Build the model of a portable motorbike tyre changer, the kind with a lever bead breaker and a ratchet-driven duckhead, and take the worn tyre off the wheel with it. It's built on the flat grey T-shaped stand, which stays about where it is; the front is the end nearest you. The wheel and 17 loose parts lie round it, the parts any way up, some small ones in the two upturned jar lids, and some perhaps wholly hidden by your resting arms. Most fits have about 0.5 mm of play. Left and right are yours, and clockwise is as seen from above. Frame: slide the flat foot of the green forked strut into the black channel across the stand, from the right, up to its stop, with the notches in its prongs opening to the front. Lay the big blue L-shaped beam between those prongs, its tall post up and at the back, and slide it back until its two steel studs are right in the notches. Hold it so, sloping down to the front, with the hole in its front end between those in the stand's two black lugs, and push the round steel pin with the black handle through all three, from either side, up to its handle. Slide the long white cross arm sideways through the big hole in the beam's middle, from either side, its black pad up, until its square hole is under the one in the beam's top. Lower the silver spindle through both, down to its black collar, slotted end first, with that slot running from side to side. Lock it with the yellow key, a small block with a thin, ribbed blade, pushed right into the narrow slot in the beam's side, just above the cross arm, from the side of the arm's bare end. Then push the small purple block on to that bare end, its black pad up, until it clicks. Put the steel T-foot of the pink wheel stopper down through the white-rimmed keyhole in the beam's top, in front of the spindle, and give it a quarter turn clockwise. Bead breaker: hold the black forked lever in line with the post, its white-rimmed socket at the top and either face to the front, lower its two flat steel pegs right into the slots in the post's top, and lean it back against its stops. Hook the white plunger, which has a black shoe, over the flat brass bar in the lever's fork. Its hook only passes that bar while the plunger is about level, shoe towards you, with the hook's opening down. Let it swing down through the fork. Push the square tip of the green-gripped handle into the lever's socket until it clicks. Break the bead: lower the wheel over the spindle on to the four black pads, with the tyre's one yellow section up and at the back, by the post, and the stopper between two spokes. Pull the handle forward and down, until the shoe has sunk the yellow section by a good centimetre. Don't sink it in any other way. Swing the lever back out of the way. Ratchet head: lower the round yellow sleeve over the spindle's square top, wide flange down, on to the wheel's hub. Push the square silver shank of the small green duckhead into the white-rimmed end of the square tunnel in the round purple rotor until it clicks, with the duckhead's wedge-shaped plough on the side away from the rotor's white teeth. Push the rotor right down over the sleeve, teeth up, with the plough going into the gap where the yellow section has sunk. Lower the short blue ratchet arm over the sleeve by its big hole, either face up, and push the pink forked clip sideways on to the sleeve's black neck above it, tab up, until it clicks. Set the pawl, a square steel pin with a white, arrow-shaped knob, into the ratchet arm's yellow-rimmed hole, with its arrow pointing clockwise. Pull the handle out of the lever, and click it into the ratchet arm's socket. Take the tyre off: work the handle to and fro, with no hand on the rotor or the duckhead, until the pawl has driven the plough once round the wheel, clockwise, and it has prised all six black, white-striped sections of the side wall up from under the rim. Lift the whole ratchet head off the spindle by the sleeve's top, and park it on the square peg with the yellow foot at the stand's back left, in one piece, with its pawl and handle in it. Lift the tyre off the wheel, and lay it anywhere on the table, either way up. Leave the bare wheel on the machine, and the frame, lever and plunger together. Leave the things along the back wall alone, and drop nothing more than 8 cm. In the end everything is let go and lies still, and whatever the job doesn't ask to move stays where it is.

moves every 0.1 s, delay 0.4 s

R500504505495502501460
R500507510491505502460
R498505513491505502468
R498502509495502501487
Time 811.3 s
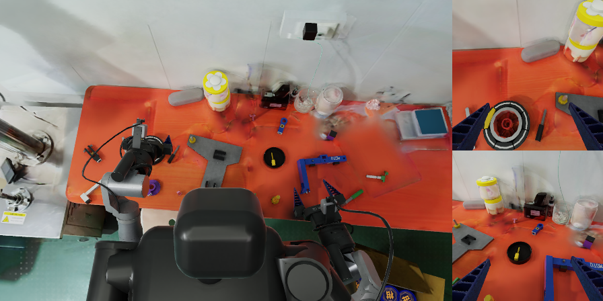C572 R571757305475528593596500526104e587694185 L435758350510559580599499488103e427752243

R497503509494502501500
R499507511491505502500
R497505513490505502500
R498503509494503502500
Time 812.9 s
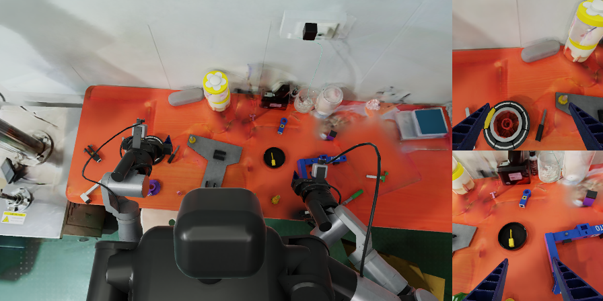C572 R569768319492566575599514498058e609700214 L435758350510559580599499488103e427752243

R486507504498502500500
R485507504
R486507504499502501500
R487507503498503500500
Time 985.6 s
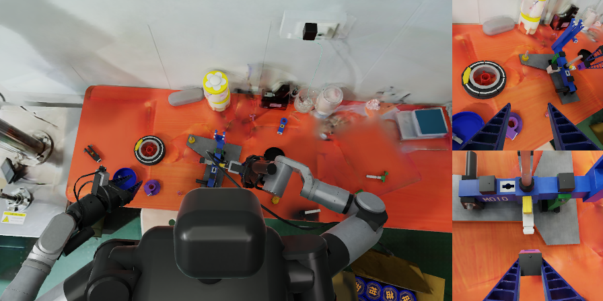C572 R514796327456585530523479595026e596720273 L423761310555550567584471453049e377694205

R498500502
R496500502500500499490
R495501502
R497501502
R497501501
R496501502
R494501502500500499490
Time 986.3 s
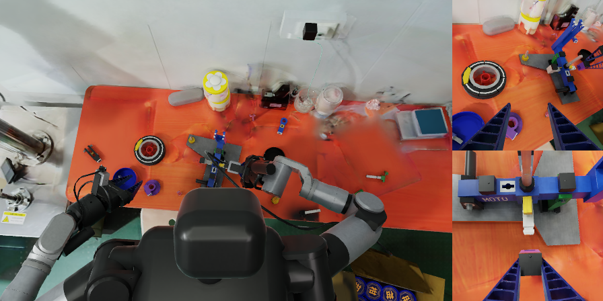C572 R513796328456585530523479595026e596720273 L423761310555550567584471453049e377694205

R497501501
R496501501
R496502501
R495501502500499499490
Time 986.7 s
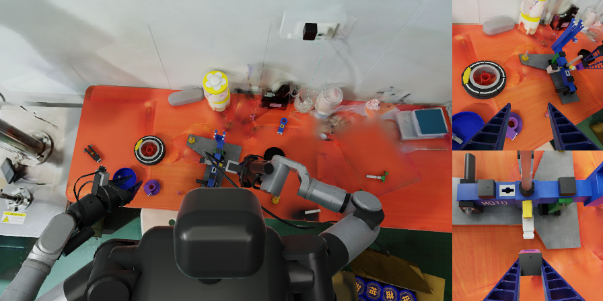C572 R512797328457585530523478595026e595721274 L423761310555550567584471453049e377694205

R497501501
R498500501
hold
hold
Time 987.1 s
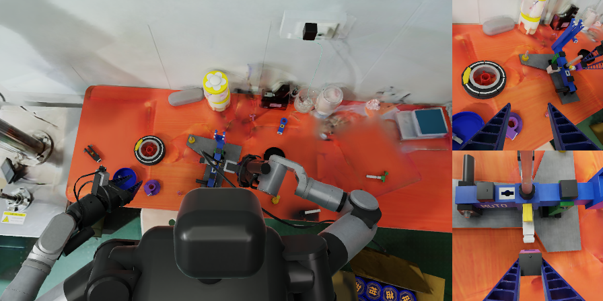C572 R511797328457585530523478595026e593722275 L423761310555550567584471453049e377694205

hold
R497500501
R496501501
R496501501
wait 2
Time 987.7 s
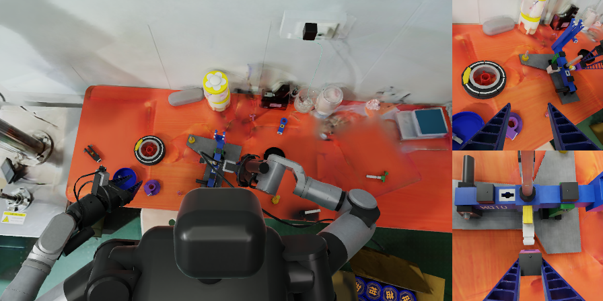C572 R510797329458586530522478595026e592722275 L423761310555550567584471453049e377694205

hold
hold
hold
R500500500499500501490
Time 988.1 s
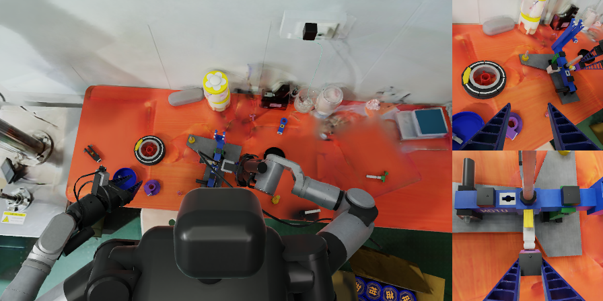C572 R509798329458586530522478595026e592723276 L423761310555550567584471453049e377694205

hold
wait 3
R499499501
R498499501
R498500500
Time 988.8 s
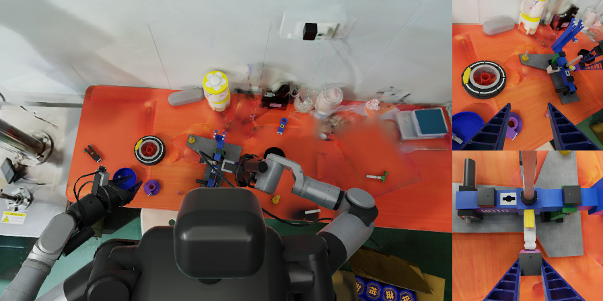C572 R509798329457586529522479595026e592723276 L423761310555550567584471453049e377694205

R497500500
R497500500
R497500500
R496501500
R495501500
R494500500
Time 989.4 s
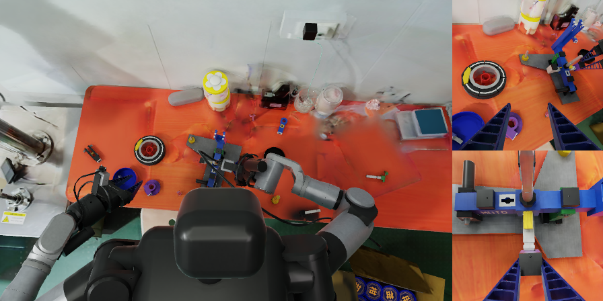C572 R508798329457585529522479595026e591723276 L423761310555550567584471453049e377694205

R495500500
R495501501
R495501501
R494501500
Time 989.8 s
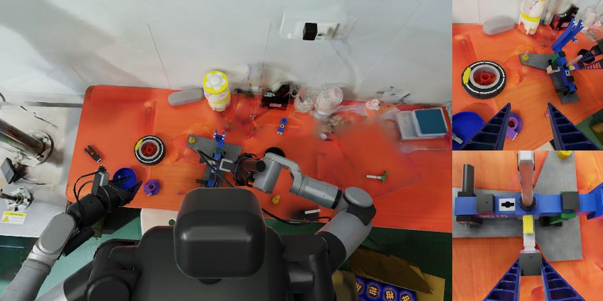C572 R507797330457585529522479595026e590723277 L423761310555550567584471453049e377694205

R495500500
R495500500
R495500500
R494500501
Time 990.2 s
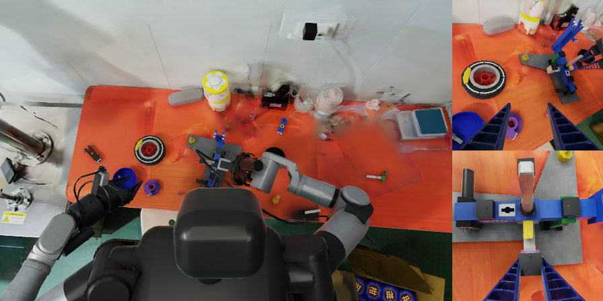C572 R505798330457586529522479595026e589724278 L423761310555550567584471453049e377694205

R495500501
R497500500
hold
hold
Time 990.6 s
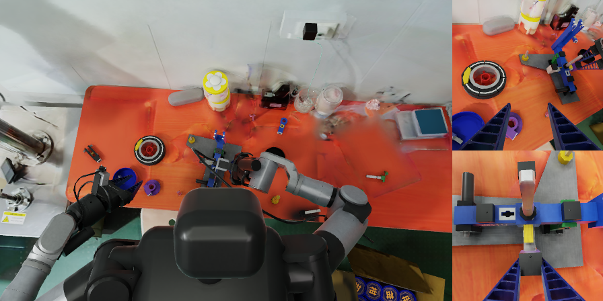C572 R504798330457586529522479595026e588725278 L423761310555550567584471453049e377694205

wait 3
R499500500500500500514
R499500500500500500513
R499500500500500500510
hold
hold
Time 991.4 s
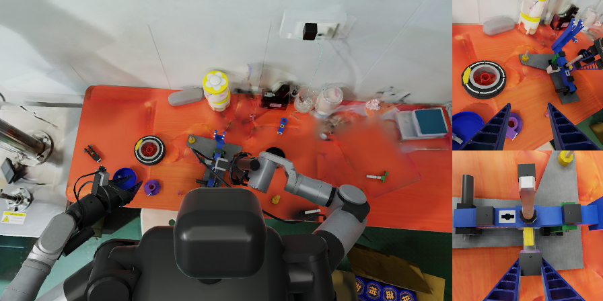C572 R503798331457586529522479595026e587725279 L423761310555550567584471453049e377694205

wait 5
R505491496500500500513
R509482493500500500513
R511477493501500500507
R511477493
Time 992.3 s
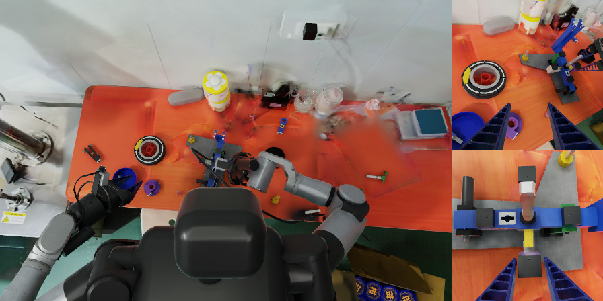C572 R503798331457586529522479595037e587725279 L423761310555550567584471453049e377694205

R506487495
R502495499
hold
hold
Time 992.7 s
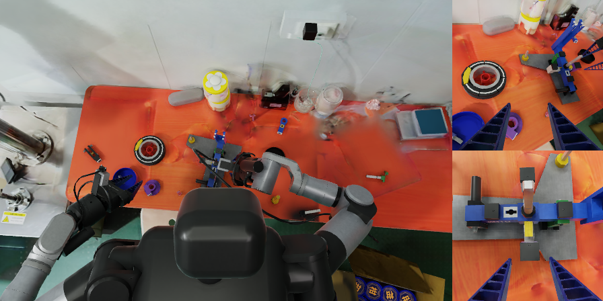C572 R506792328457586529522479595049e590722278 L423761310555550567584471453049e377694205

hold
R502500500499501501500e502500497
R505499498497503503500e504501493
R509498497496505505500e508502487
R514497496494507507500e511502481
R518495495493509509500e514502475
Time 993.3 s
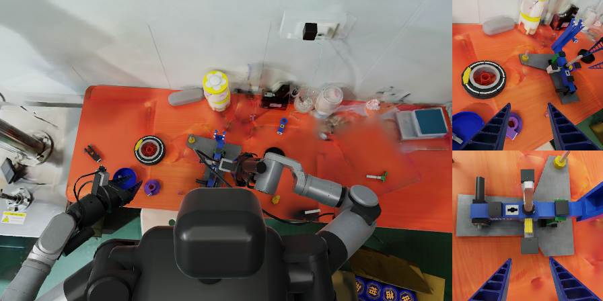C572 R507789327457585529522479595049e593720277 L423761310555550567584471453049e377694205

R524492497493512510500e516500470
R529489497492513511500e517498466
R533486498493513511500e518495463
R539482500495515511500e518490460
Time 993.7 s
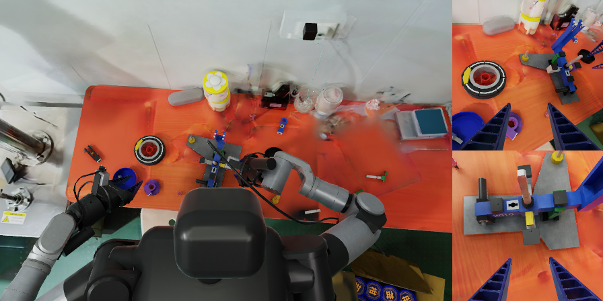C572 R511788325452584526531488594049e596721271 L423761310555550567584471453049e377694205

R542479500497515511500e518486459
R545476500498515510500e516482459
R546473501499514508500e514479462
R545470502501512507500e512476465
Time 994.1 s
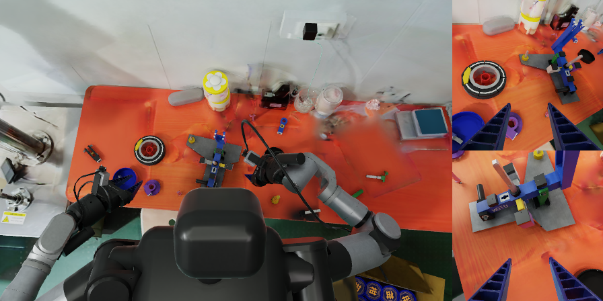C572 R523783324444579527548505588049e603719258 L423761310555550567584471453049e377694205

R542468502502511506500e510474468
R539468502503511504500e508473472
R533469502503509503500e506474476
R527471501503506502500e504475481
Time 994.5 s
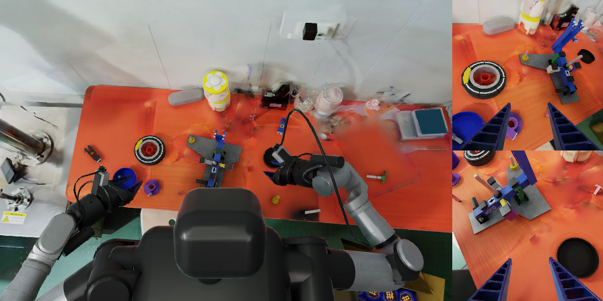C572 R541772324439571536563515576049e610711242 L423761310555550567584471453049e377694205

R522474502503505501500e503478486
R517478502503504501500e502481489
R511483502502502501500e501486492
R507490501e501492496
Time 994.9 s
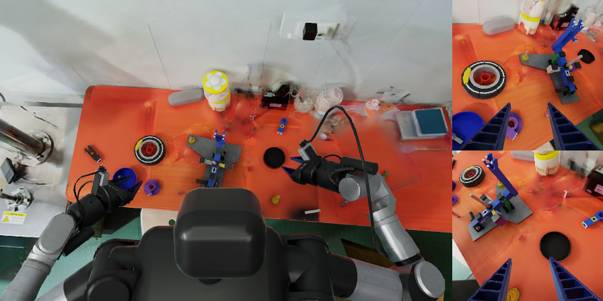C572 R555759324440566546571517568049e613701231 L423761310555550567584471453049e377694205

R504496501e500497498
hold
hold
hold
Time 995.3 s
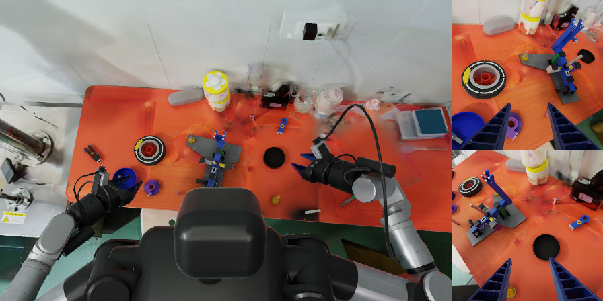C572 R560751325441563551574516565049e614694227 L423761310555550567584471453049e377694205

hold
L511511499499502506486
L521522499498505511486
L525522496498506510492
L524522496498506510500
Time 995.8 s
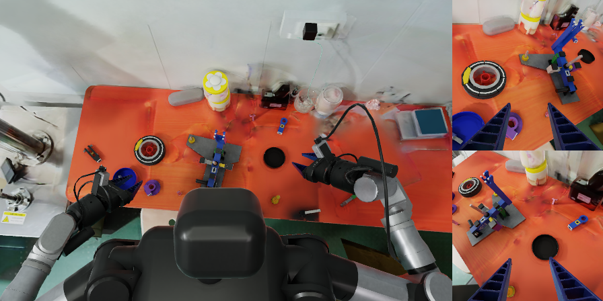C572 R561750325441563551574516565049e614694227 L423761310555550567584471453049e377693207

L526526495497507512500
L520522494497506511500
L520525494496509512500e500513533
L522529493495512514500
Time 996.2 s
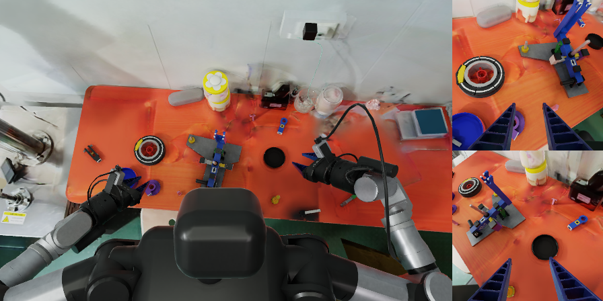C572 R561750325441563551574516565049e614694227 L429768311551558564584482449037e370683221

L518521495496510510500e501519522
L520523492495513510500e503518524
L519523492495514509500
L510513496497508505500
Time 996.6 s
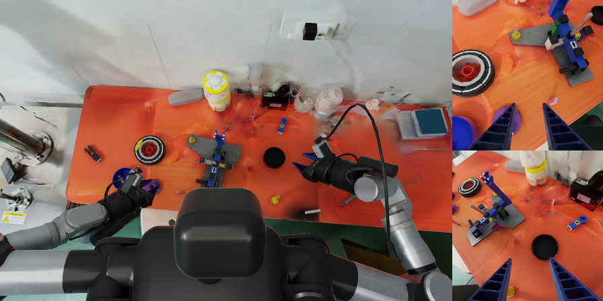C572 R561750325441563551574516565049e614694227 L436777309547567557582492443037e368679243

L507511497497507505500
L507515494496510506500
L509514495497510505500
L504508498499505503500
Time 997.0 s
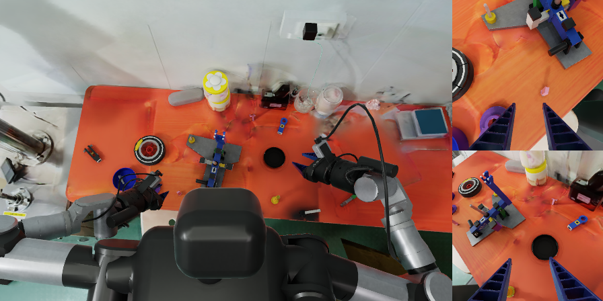C572 R561750325441563551574516565049e614694227 L443786306546577545571498430037e369686252

L504507498499504502500
L504508497498505503500
L504507498498504503500
L503506499498503503500
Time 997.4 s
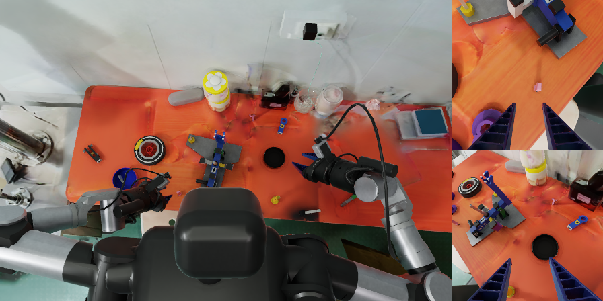C572 R561750325441563551574516565049e614694227 L446791304545582536563500422037e371689258

L503506498498503502500
L503505499499504502500
L503505498499503502500
L503505498499503502500
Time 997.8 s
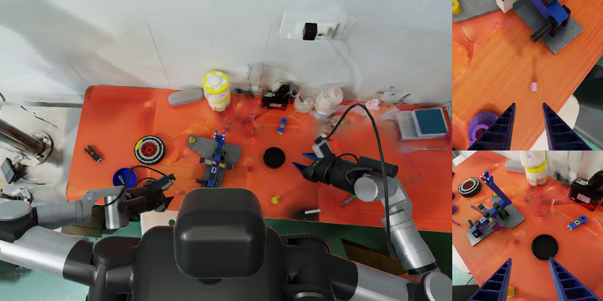C572 R561750325441563551574516565049e614694227 L447794303543585531558500419037e372691261

L502503499
hold
hold
hold
